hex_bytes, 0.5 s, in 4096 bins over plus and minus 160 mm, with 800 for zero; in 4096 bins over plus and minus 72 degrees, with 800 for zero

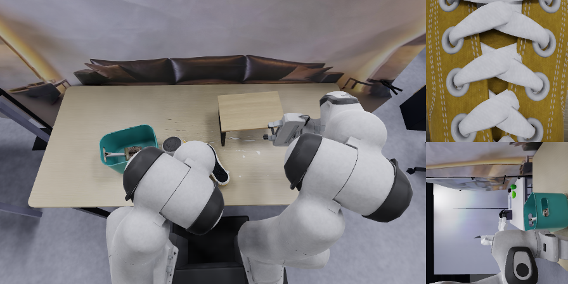R 204 762 413, -100 0 -4, 0 100 0, 78. L -156 1034 354, 0 100 -1, 100 0 7, 70. Camera 1065, -1 90 44, 100 1 0

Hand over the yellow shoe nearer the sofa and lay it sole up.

76480BD4A8027FB80C00263983148972980480AA04
